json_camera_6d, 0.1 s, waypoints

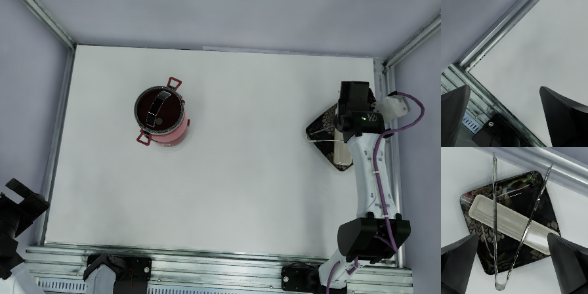R 411 -68 880, 68 -10 73, 34 92 -20, 89. L -488 154 737, -42 -30 86, 74 -66 13, 89. Camera 1009, 0 -21 -98
{"right": {"position": [0.411, -0.068, 0.880], "rotation": [0.648, -0.383, -0.658, 0.342, 0.919, -0.198], "gripper": 0.089}, "left": {"position": [-0.488, 0.154, 0.737], "rotation": [-0.527, -0.687, -0.501, 0.739, -0.662, 0.130], "gripper": 0.089}}

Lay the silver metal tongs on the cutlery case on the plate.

{"right": {"position": [0.392, -0.023, 0.831], "rotation": [0.650, -0.404, -0.644, 0.356, 0.910, -0.212], "gripper": 0.090}, "left": {"position": [-0.488, 0.154, 0.737], "rotation": [-0.525, -0.689, -0.501, 0.738, -0.661, 0.136], "gripper": 0.090}}
